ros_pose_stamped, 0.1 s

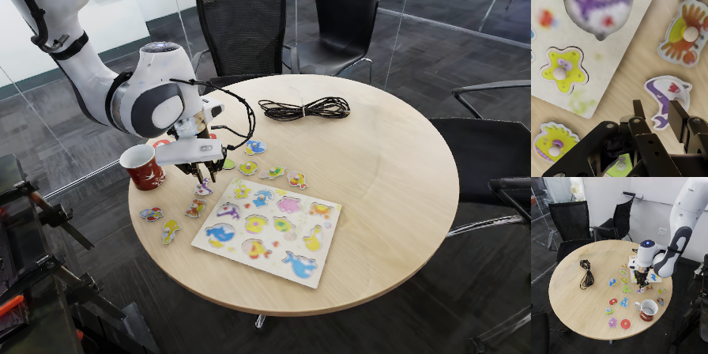R 528 37 41, 0 -1 -100, -80 60 0, 30. Camera 341 -493 589, 39 56 -73, 75 -65 -9
pose: {position: {x: 0.5282, y: 0.0372, z: 0.0414}, orientation: {x: 0.446, y: -0.895, z: 0.002, w: 0.003}}
gripper: {position: 0.0298}

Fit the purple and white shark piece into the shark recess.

pose: {position: {x: 0.5078, y: 0.0569, z: 0.0421}, orientation: {x: 0.653, y: -0.757, z: 0.003, w: 0.002}}
gripper: {position: 0.0297}
